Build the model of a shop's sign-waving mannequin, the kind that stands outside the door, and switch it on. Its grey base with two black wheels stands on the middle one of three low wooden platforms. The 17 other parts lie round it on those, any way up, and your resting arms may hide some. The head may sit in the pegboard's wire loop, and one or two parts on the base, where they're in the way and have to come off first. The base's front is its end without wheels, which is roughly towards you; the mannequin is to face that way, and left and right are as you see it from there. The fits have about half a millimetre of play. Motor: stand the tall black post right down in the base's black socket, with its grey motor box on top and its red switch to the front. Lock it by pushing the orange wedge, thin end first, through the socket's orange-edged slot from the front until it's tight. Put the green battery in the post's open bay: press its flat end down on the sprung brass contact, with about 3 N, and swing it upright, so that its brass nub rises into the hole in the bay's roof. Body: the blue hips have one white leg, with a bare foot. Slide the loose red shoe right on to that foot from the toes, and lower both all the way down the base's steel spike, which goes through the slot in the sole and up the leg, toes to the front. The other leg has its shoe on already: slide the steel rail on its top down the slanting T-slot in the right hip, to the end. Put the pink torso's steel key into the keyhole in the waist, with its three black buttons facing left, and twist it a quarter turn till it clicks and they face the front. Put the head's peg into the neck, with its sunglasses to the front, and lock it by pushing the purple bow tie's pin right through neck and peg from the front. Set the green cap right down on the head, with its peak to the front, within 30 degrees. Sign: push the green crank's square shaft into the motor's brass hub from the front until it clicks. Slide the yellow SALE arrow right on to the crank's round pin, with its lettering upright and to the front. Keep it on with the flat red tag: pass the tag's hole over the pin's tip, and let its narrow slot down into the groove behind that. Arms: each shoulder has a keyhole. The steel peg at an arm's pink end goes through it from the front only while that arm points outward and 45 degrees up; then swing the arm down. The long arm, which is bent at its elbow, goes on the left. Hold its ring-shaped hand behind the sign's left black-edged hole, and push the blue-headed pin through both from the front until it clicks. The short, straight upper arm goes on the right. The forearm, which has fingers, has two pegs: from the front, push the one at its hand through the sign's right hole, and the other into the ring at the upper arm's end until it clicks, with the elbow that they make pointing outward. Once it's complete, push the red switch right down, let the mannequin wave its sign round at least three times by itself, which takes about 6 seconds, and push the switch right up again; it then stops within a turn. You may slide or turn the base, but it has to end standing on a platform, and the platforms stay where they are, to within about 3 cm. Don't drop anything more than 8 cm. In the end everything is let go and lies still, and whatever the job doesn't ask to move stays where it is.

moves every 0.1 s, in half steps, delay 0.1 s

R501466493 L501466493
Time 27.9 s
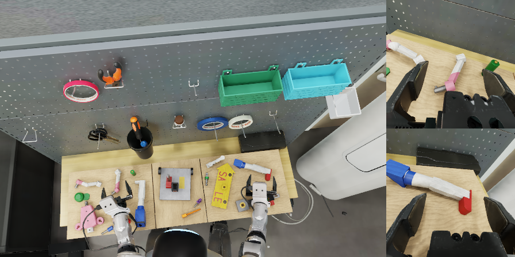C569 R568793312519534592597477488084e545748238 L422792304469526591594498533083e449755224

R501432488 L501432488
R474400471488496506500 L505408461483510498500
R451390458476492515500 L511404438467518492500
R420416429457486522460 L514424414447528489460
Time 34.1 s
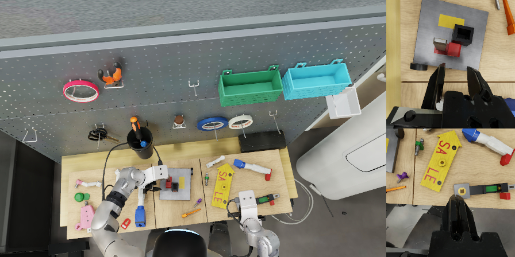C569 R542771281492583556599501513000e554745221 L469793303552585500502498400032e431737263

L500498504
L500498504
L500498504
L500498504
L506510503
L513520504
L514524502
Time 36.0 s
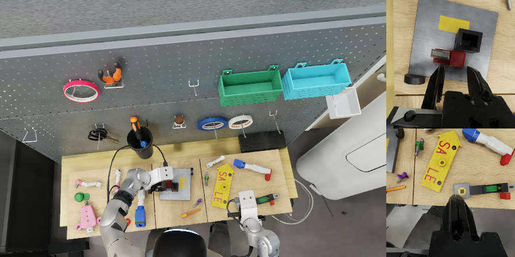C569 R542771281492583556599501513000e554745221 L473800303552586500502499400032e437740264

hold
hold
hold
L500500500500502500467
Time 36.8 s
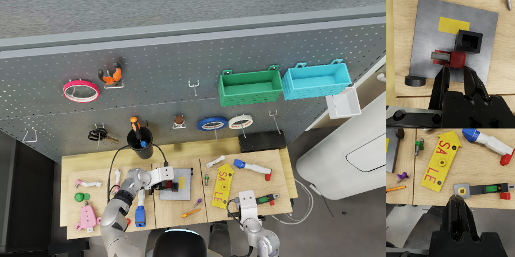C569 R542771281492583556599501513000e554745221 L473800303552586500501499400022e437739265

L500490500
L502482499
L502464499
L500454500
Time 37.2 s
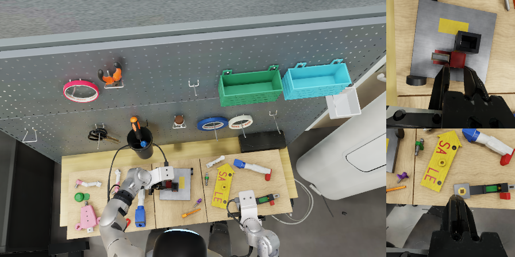C569 R542771281492583556599501513000e554745221 L473798303551586500500500400022e436739264

L500446500
L500446500
L500444500
L500444500
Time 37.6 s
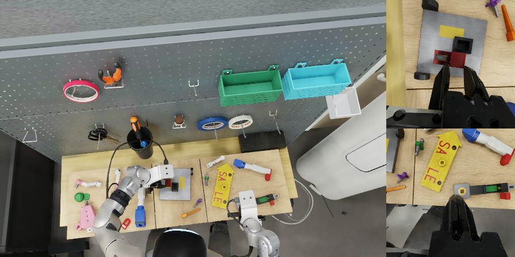C569 R542771281492583556599501513000e554745221 L473790303550586500500500400022e432736264

L501442502
L501440502
L501458502
L502476499
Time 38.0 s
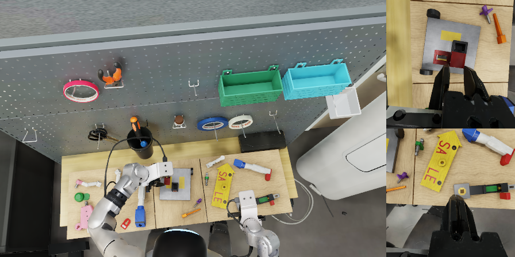C569 R542771281492583556599501513000e554745221 L473781303550587500500500400022e430733264

L502490499
L501492502
L498494501
L499494503
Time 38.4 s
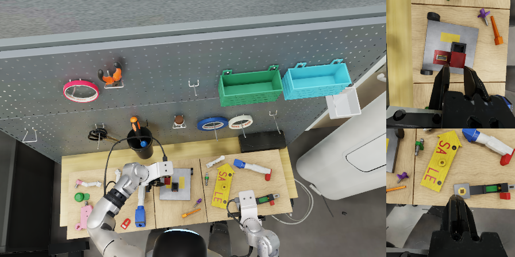C569 R542771281492583556599501513000e554745220 L473780303550586500500500400022e428734262

L499494503
L499494503
L501494502
L499494503
L499494503
L499494503
L499494503
R468494499502492517514 L511488486508490485490
R437488496505482536509 L522482468518482473490
R400480493507472557514e521480476 L536468452528474458490
R383474495511466564507e519480476 L545452452537468449490
R375470497512466571513 L548442453540466443490
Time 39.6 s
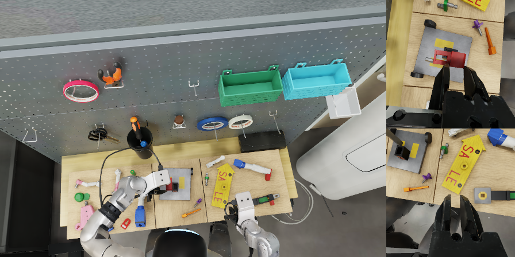C569 R528769280462575554592528526016e555743218 L477779295565574517516508402022e424737249

R372468496513466572509 L550436456545466443490
R375470493510466571509 L550434456545466443490
R374472491509464570505 L549436450543466444490
R396478491507470557500 L537446458538474456490
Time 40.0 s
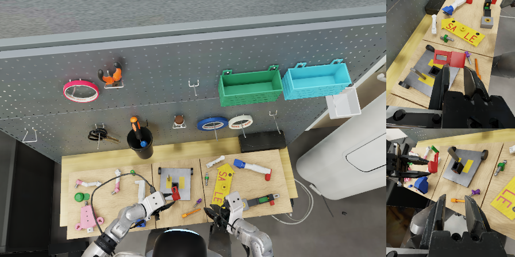C569 R506764279424546546565562545028e553744217 L484771286577543547543519412022e423740229

R418482493508476546500 L531456464532480466490
R454490494506486524500 L523476475517492480490
R478496496504494512500 L514494479504498491490
R494498497 L508500485
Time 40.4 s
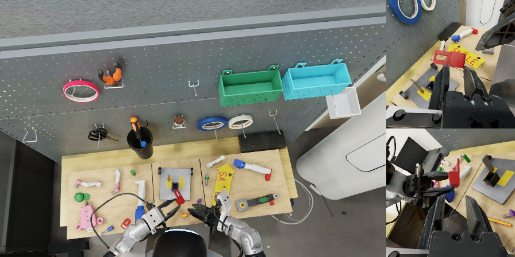C569 R497762278413529540548571552029e550746219 L487765283577524559554524419022e426742219

R495496498 L506502486
R496498500 L506502486
R497498499 L506502486
L506504486
R497496499 L506504486
R497498499 L507502487
R497498499 L506502490
R497498499 L506502490
R497496499 L506502490
R497496499 L505502488
R497496499 L505502488
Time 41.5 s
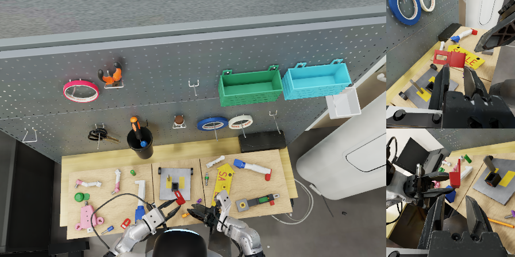C569 R496762278413529540547571552029e550746219 L488765283577524558554524419022e426742219

R497498499 L504500491
L503500494
L503500494
R497498499 L503502494
L503500494
R497496499 L503502494
L503502494
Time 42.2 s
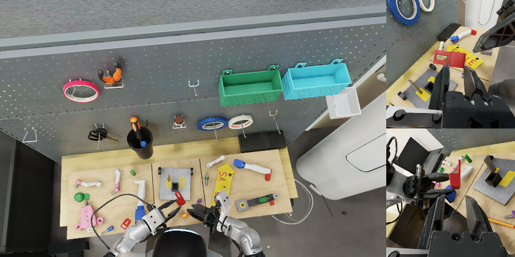C569 R496762278413528540547571552029e550746219 L488765282578524558554524419022e426741219

L503502494
L503502494
L502500495
L503500496
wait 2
L503500496
L503500496
hold
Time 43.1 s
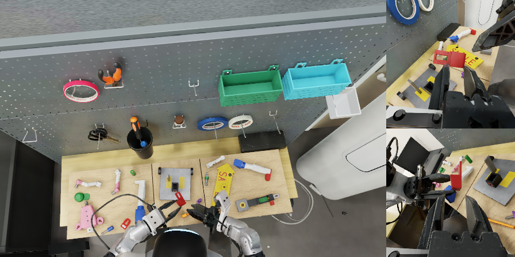C569 R496762278413528540547571553029e550747219 L488765282578524558553524419022e426741219

hold
R488504508
R480506513
R476510515
R480514510499498498500
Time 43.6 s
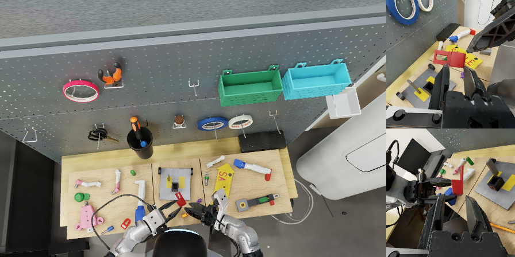C569 R493762280412527540546571553029e548748221 L488765282578524558553523419022e427741219

R484512508
R487510509
R489506506
R489506506
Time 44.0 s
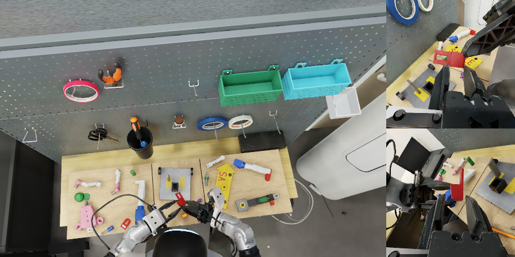C569 R490763281412527539546571553029e547749223 L488765282578524558553523419022e427741219

R488506508
R487506509
R492506506
R496506502
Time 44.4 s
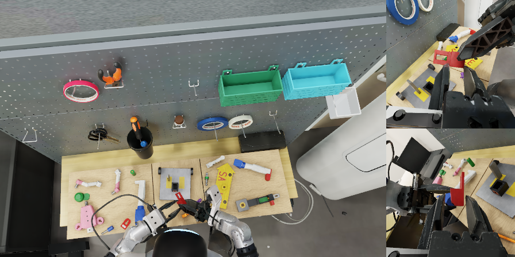C569 R489763282412528539546571553029e546749224 L488765282578524558553523419022e427741219

hold
hold
hold
R502502499
R504500498501500497500
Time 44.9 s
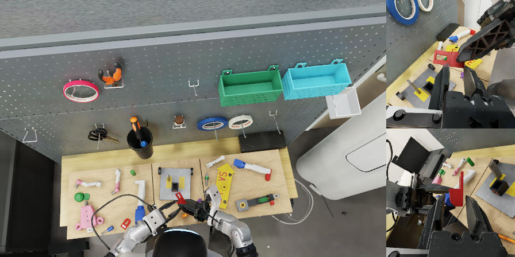C569 R489764282412528539546571553029e545749224 L488765282578524558553523419022e427741219

R504500498501500497472
R504500498501500497472
R502502499499500498484
R502502499499500498484
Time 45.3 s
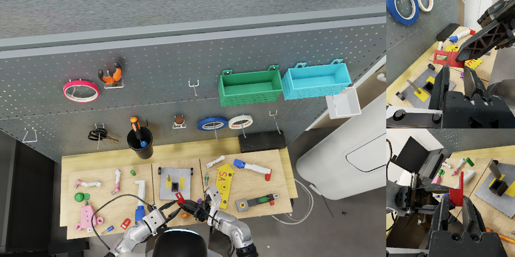C569 R489764282412529539547570554017e546749224 L488765282578524558553523419022e427741219

R502502499499500498484
hold
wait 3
L498500501500500500514
L498500501500500500512
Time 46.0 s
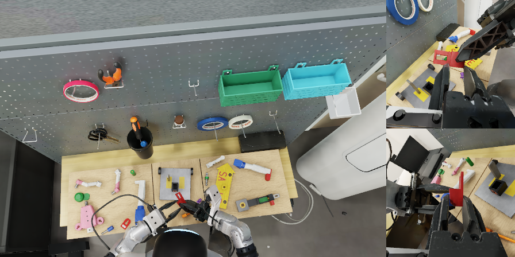C569 R489764282413529539547570554017e546749224 L489765282578524558553523419022e427741219

L498500501502500499510
hold
hold
hold
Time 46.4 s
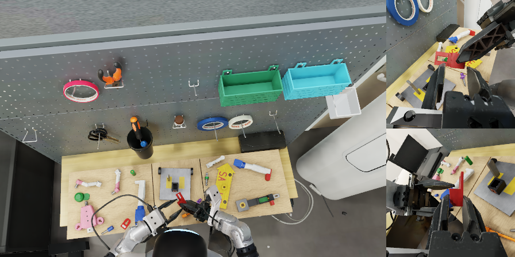C569 R489764282413530539548570553017e546749224 L489765282578524558553523419032e426741218

L487500493
L479496486
L483494489
L485490492
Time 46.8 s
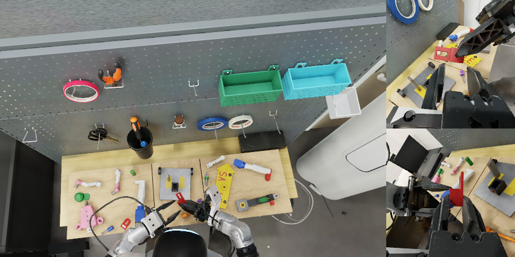C569 R489764282413529539547570553017e546749224 L486766280578525558553524419032e425739217

L486488491
L486490489
L488490490
L488490490
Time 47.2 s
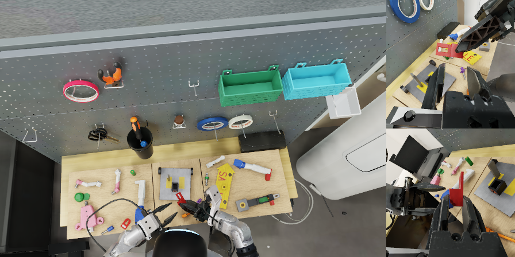C569 R489764282413529539547570553017e546749224 L484765278578525558553525419032e424737215

L486490491
L487490493
L494492497
L497494499
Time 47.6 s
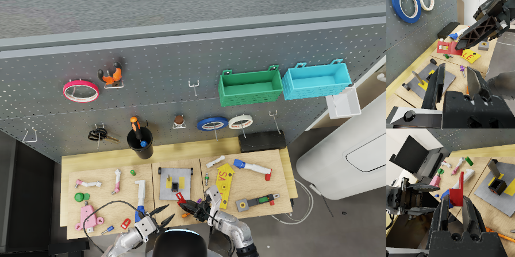C569 R489764282413529539547570553017e546749224 L482764277578524558553525419032e423735214

L500496500
L500496500
hold
hold
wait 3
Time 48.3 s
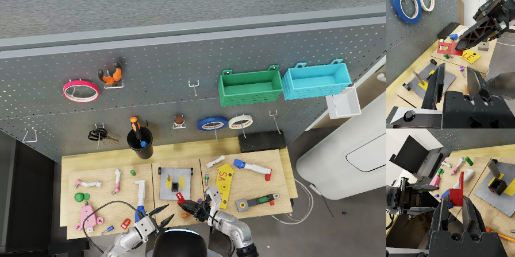C569 R489764282413529539547570553017e546749224 L482764277578524558553524419032e423735214

hold
hold
hold
L485506506506510515500
L470514511510520528500
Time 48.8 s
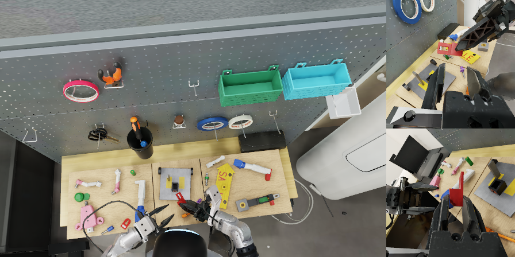C569 R489764282413529539547570553017e546749224 L481764276578525557551525418032e422734215

L451522519515532546500
L440526524517538554500
L433526528520542560500
L432526529522542561500
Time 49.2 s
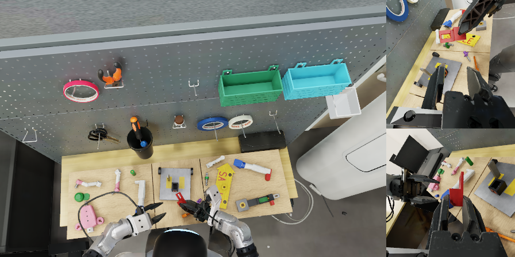C569 R489764282413529539547570553017e546749224 L473767279580544541522543412032e417729223

L429528528522542561500
L429528528521542561500
L431532527521544559505
L435534522522548556505
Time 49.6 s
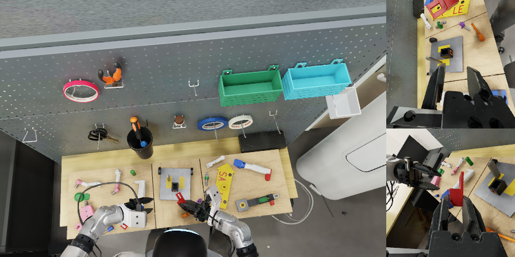C569 R489764282413529539547570553017e546749224 L462772283570566527480555419034e414725232

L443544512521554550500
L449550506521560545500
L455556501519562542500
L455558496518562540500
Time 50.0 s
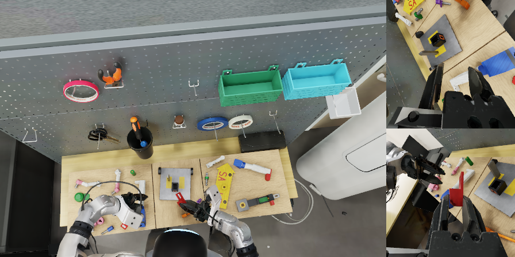C569 R489764282413529539547570553017e546749224 L455779284559580515440555442036e415726240

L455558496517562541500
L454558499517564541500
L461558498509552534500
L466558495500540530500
